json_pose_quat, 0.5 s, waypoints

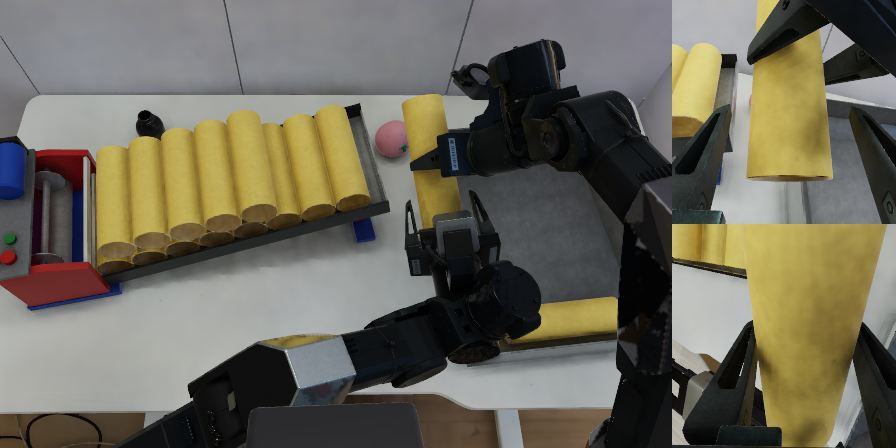R 406 -144 244, 33 53 -78, 33 -84 -43, 54. L 344 -148 241, 99 6 -9, 7 -98 19, 77. Camera -7 3 863, 47 -2 -88, -2 -100 1
{"right": {"position": [0.406, -0.144, 0.244], "rotation": [0.258, -0.936, -0.117, -0.209], "gripper": 0.054}, "left": {"position": [0.344, -0.148, 0.241], "rotation": [0.045, 0.734, 0.091, 0.672], "gripper": 0.077}}

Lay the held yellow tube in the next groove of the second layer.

{"right": {"gripper": 0.042}, "left": {"position": [0.365, -0.150, 0.224], "rotation": [0.045, 0.735, 0.092, 0.670], "gripper": 0.042}}
